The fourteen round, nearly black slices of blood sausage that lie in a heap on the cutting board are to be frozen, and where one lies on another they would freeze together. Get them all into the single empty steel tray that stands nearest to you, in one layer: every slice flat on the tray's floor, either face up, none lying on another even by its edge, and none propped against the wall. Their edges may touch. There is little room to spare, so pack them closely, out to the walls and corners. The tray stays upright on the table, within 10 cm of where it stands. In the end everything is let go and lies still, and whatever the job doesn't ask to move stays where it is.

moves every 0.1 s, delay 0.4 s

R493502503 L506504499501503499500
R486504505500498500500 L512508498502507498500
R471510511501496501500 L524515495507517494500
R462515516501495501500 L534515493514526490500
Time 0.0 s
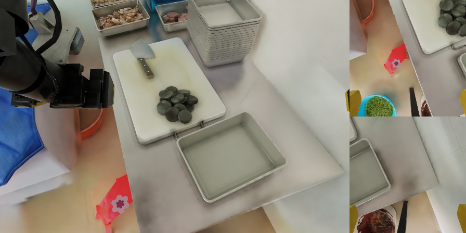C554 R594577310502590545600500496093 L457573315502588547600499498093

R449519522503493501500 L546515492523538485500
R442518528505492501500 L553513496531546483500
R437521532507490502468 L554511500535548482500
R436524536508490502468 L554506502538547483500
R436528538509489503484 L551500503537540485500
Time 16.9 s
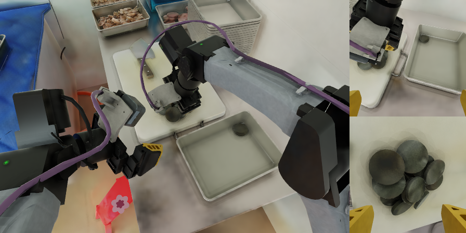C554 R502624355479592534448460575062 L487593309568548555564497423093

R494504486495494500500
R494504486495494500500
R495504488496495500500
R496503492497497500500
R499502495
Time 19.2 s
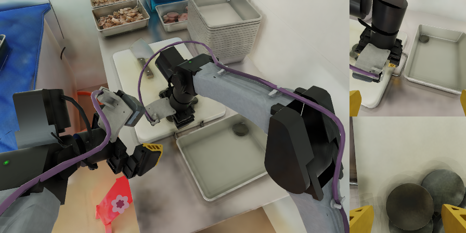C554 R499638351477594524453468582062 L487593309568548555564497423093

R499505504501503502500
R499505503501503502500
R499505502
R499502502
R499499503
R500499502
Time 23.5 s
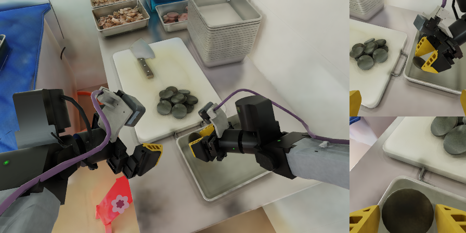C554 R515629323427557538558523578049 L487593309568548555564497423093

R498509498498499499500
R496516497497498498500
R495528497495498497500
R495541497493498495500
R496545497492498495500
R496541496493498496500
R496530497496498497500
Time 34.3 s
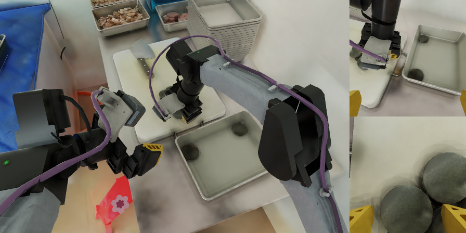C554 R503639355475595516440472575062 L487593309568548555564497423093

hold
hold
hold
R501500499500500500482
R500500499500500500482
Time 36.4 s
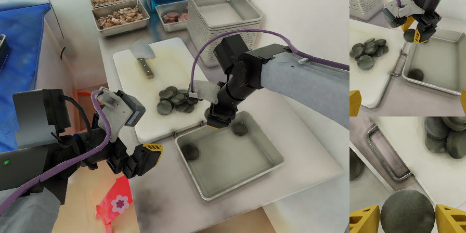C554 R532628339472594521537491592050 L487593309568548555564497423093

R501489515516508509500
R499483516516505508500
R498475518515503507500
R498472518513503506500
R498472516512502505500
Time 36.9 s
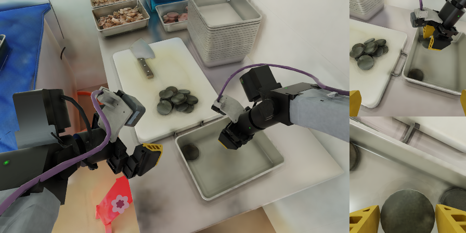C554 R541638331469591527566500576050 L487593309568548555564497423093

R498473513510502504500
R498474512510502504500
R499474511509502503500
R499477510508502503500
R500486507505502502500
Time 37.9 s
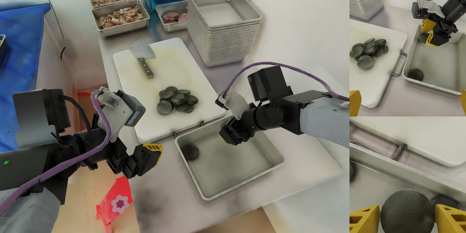C554 R540631335464585539568495573050 L487593309568548555564497423093

R498508501499499499500
R497515501498498498500
R496527501495498497500
R496539500493498496500
R498544500491498496500
R498541499492498496500
R498531499495498497500
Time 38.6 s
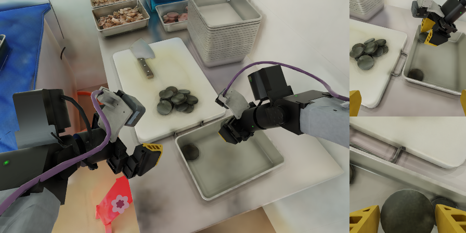C554 R540632336464584540568494573050 L487593309568548555564497423093

R498524500496498497500
R498518499497498498500
R499516498497498498500
R499514497497498498500
R499514497497498498500
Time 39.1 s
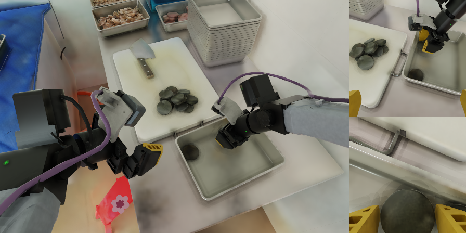C554 R540642336466588534568498573050 L487593309568548555564497423093

R499514496497498497500
R499514496497498497500
R499512496497498498500
R499507497498498498500
R499503499
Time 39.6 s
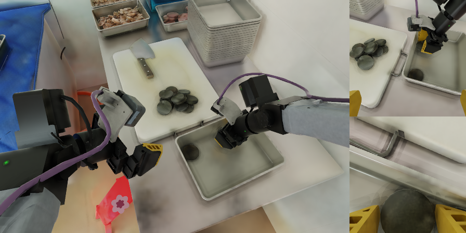C554 R539643337466588534568498573050 L487593309568548555564497423093

hold
hold
hold
hold
hold
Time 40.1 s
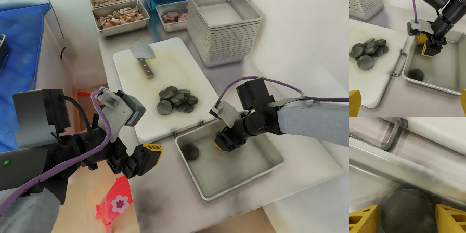C554 R539647336467589531567499574050 L487593309568548555564497423093

R499498503501500500500
R498496505502500501500
R498496505503500502500
R497496506503500502500
R497496506503500502500
R497496506503500502500
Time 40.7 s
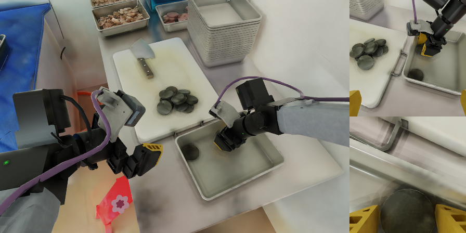C554 R539647336467589531566499575050 L487593309568548555564497423093

R497496506503500502514
R497496506503500502500
R498490504503500502500
R499485503504500502491
R501471501506501503491
R503457499508501503494
R491440506511493502508
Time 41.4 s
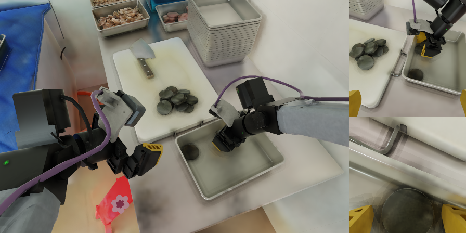C554 R539646337467589532567498575062 L487593309568548555564497423093

R480432511512485500508
R463440521511474497505
R452452523510466494500
R446475520507462491500
R445499514503460488500
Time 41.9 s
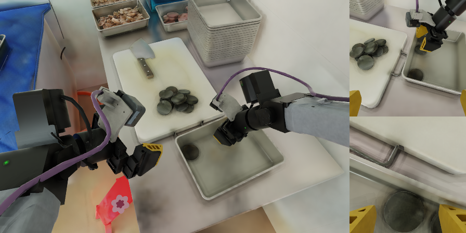C554 R536633341464584540563491577061 L487593309568548555564497423093

R446512505501459487500
R447512502503459488500
R452513495503461490500
R457514491503464491500
R468520487501469492500
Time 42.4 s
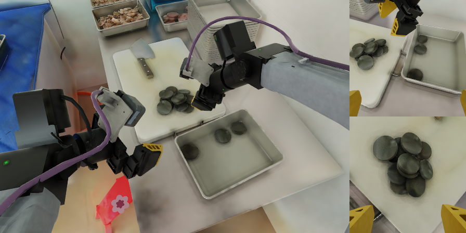C554 R512617358453579538523469592061 L487593309568548555564497423093

R475524485499474492500
R489527483495483494500
R497526484492490495500
R503520485491495496500
R504513488492497498500
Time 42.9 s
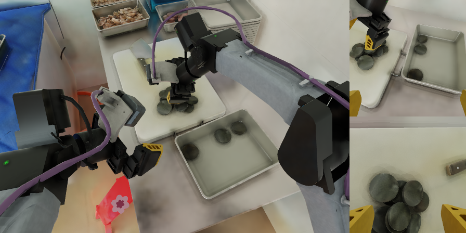C554 R493619362447580527481458589061 L487593309568548555564497423093

R503509489493498499500
R503508489494498499500
R503508489494498499500
R503508489494499499500
R503507490494499499500
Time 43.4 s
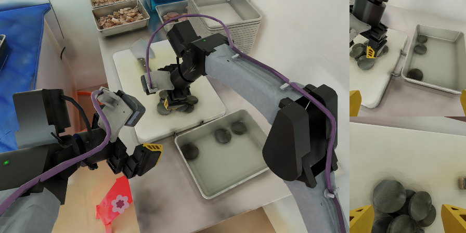C554 R491624360448583522473460587061 L487593309568548555564497423093

R503506493495499500500
R502506495496500500500
R502505498
R501504499
R502504500
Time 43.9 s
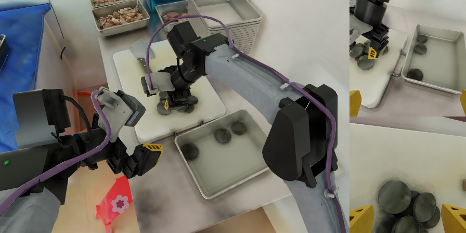C554 R491625358448584518471463588061 L487593309568548555564497423093

R502504500
R501504500
R501504499
R501503499
R501502500
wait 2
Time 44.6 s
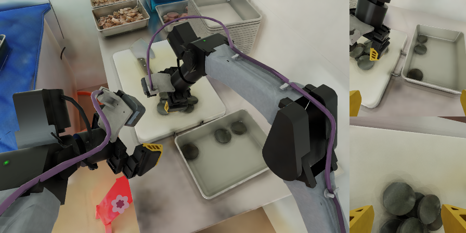C554 R491625357448584517471464589061 L487593309568548555564497423093

hold
R498505504500504500500
R497510506500508500500
R496518510499513500500
R496523514500516500500
R495521515501514500500
R494519513502511499500
R494514511503507499500
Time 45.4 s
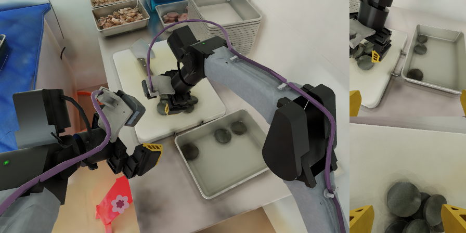C554 R492631357450585515476469592061 L487593309568548555564497423093

R495511509503505499500
R496508508503503499500
R497506507503503499500
R497503507503502499500
R497499507504502500500
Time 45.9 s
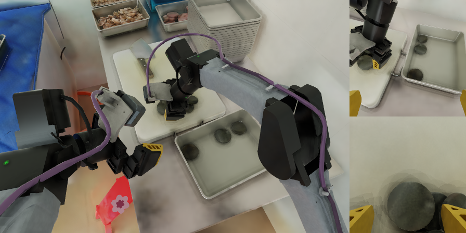C554 R492638358453586517484473595061 L487593309568548555564497423093

R497498507504502500500
R497497507504502500500
R497497507504502500500
R497497507504502500500
R497498506504502500500
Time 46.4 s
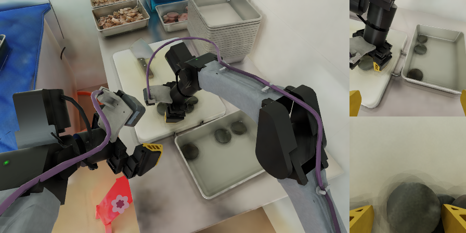C554 R492640358453587516485474595061 L487593309568548555564497423093

R497498504503501500500
R498498502
hold
hold
hold
hold
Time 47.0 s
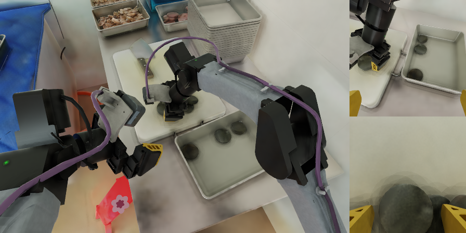C554 R491640360453586520486471595061 L487593309568548555564497423093

R501499500500500500482
R501499500500500500482
R500492501501500501491
R499485502502500501494
R499467503505500503494
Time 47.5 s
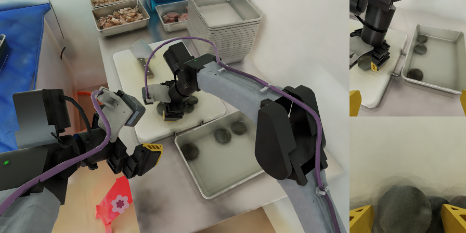C554 R491640360454586520486471595053 L487593309568548555564497423093

R498449504508500505494
R511430497506509508504
R524411490504517510500
R540414477497528511500
R548426471492536512500
R557457465487541510500
R558481462483543509500
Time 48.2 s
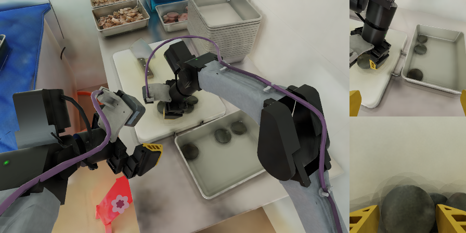C554 R494635357454586521492472596050 L487593309568548555564497423093

R552498463485540509500
R545501466490536509500
R533502479498527510500
R523501490505519510500
R513499502511512510500
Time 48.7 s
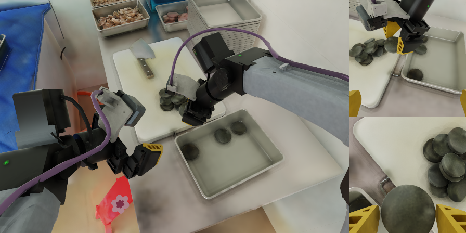C554 R514624338459588524537492593050 L487593309568548555564497423093

R508498507513507509500
R504490511513504508500
R502484514513503507500
R500478515512502506500
R499476513511501505500
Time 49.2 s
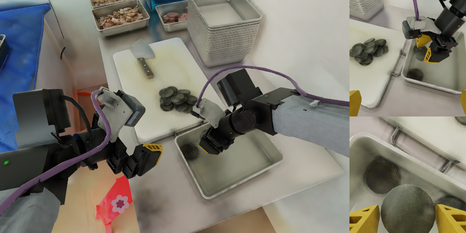C554 R526635326461588526557501582050 L487593309568548555564497423093

R500476512509501504500
R501478510508501504500
R501479509507501503500
R502480508507501503500
R501482507506501503500
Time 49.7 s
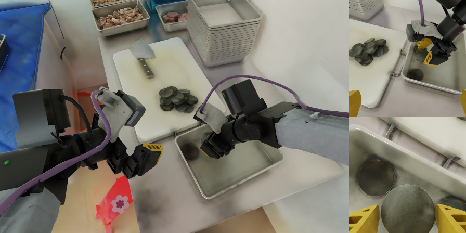C554 R526636327459585532558498581050 L487593309568548556564497423093

R501489505504501502500
R500497502
R500502500
R500502499
R500503499
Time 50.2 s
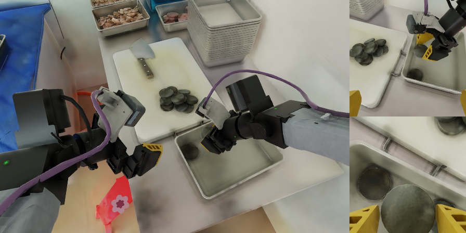C554 R526631330456582538559495580050 L487593309568548556564497423093

R501503499
R500502500
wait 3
R499508500498500499500
R499515499496499498500
R498527499494499497500
R497538499492498496500
R497540499492498496500
R497535499493498497500
R497525500496499498500
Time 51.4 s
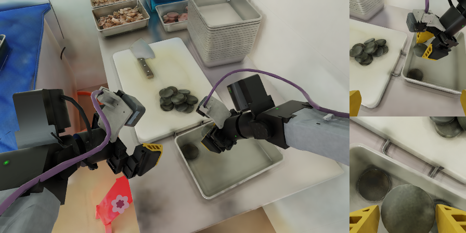C554 R526633329457582537559495580050 L487593309568548556564497423093

R497519501497499499500
R497513500
R498511499
R498509498
R498509498
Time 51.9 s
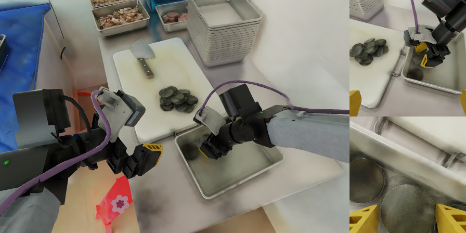C554 R526643329460586531559499580050 L487593309568548556564497423093

R499509498497499499500
R499508498
R499504499
hold
R498498501
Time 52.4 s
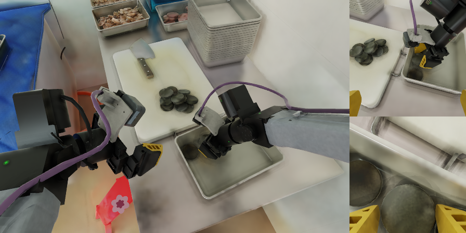C554 R526645329460587530559500580050 L487593309568548556564497423093

R498498501
R499498501
R499498501
hold
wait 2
R500501498
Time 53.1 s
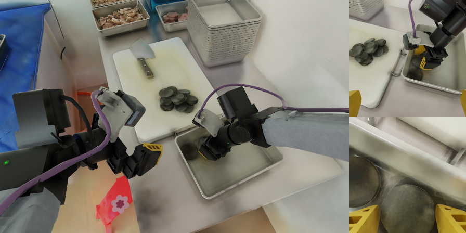C554 R526646329461587529559500580050 L487593309568548556564497423093

R500501497
R500501498
hold
hold
hold
hold
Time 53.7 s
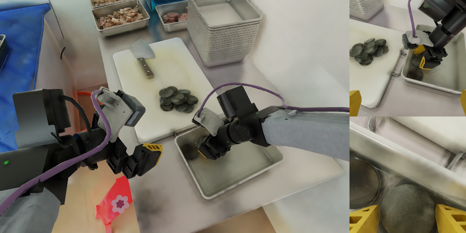C554 R526646330461587529559500581050 L487593309568548556564497423093

hold
R499499502502500501500
R498497504503499501500
R497497506504500502500
R496496507504500502500
R496496507504500502500
R497496507504500502500
R497496507504500502514
R497496507504500502500
R497491506505499502500
R497486505505499502491
R498474503507499503491
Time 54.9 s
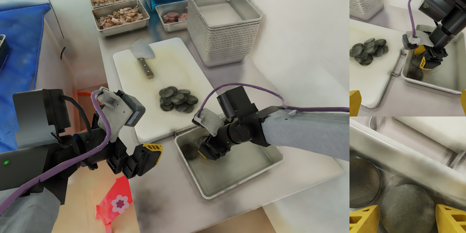C554 R526646329460587528559501581054 L487593309568548556564497423093

R499462501508499504494
R496445509510502504507
R493434515510505503507
R485437532508511500505
R481447542505516497500
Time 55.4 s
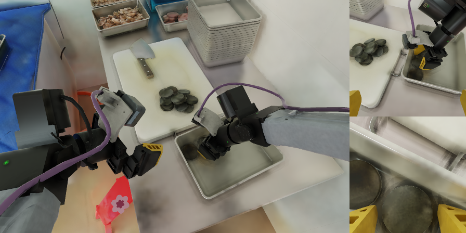C554 R525644330459586530559500581054 L487593309568548556564497423093

R479464547501520495500
R482488546497523492500
R487507540494525491500
R489509536495525491500
R490507531497524492500
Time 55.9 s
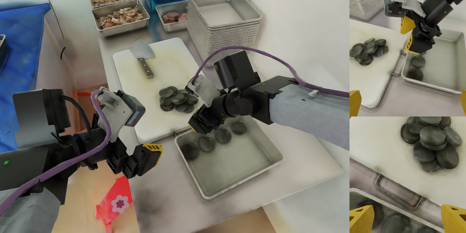C554 R515618346457578545565492575061 L487593309568548556564497423093

R492504528499522493500
R497510519499519493500
R501516513498517492500
R506520506497513492500
R507520502497509493500
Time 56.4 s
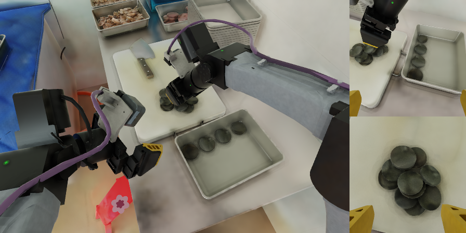C554 R505618363472581551581491559061 L487593309568548556564497423093

R509514499498507494500
R507506499500505495500
R506503500501505496500
R505502501501504497500
R505502500501504497500
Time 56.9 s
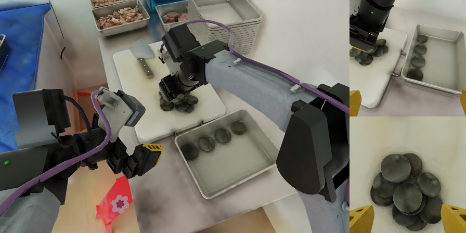C554 R504624366481584550586489550061 L487593309568548556564497423093

R505502500501504497500
R504502500500503497500
R503502499500502497500
R502502500
hold
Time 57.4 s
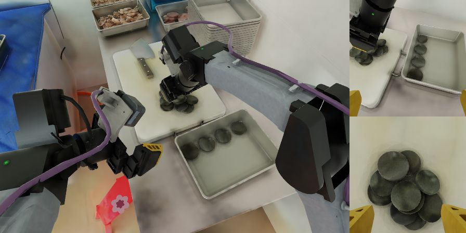C554 R505624366483584551587488548061 L487593309568548556564497423093

hold
hold
hold
hold
hold
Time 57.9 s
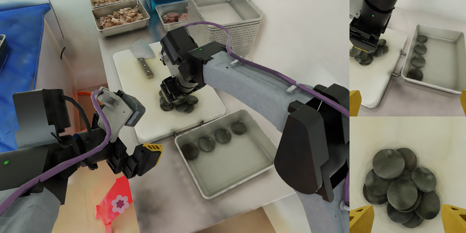C554 R506624366486585552587486547061 L487593309568548556564497423093

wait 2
R499506504500500502496
R499510507500500503500
R497517511499500504500
R495522513499500506500
R493523512499500506500
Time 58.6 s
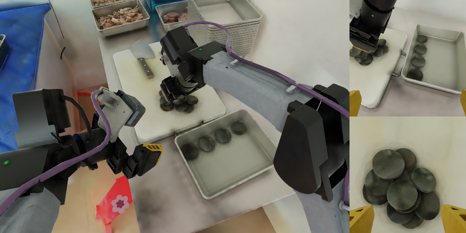C554 R505624366486585552587486547060 L487593309568548556564497423093

R495519511500500506500
R497513509500500505500
R498510508500500504500
R499510506499500504500
R499509505499500504500
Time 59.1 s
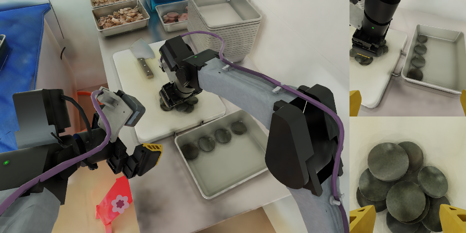C554 R504634367486587548587487547058 L487593309568548556564497423093

R499504506500500504500
R499500506501500504500
R499499506501500504500
R499499507501501504500
R499499506501501504500
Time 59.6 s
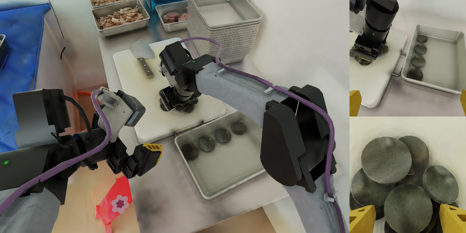C554 R504638367487588546587488548058 L487593309568548556564497423093

R499499506501500504500
R499498506502500504500
R499499504501500503500
hold
R499501498
R500502498
R500502498
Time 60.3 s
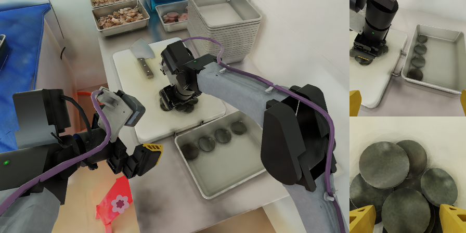C554 R504637369485586548588490547058 L487593309568548556564497423093

R501502498
R501502498
R501502498
R501502498
R501502498
R501502498
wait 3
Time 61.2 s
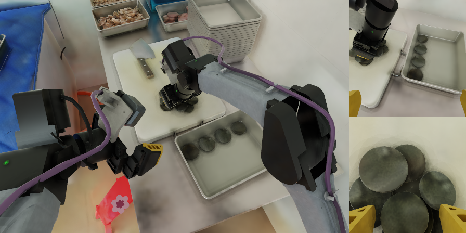C554 R504637369484586548588490547058 L487593309568548556564497423093

hold
R500499500500500500481
R500499500500500500481
R499490501502500501490
R499482501503500502495
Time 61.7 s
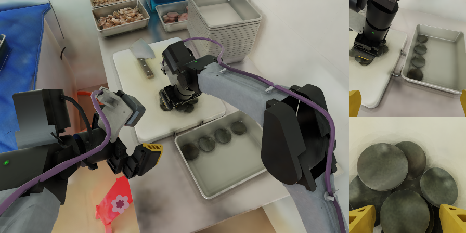C554 R504638369484587548588490547058 L487593309568548556564497423093

R499461501506500504495
R500440502510500506495
R519424492511502507505
R538410483512504507500
R557420471510506506500
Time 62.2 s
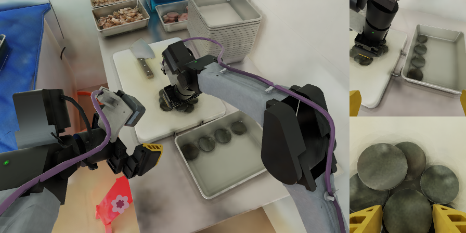C554 R504638369484586548588490547044 L487593309568548556564497423093

R567435468509507505500
R568463460506507502500
R565484455503506501500
R557498454504505501500
R553504455505504502500
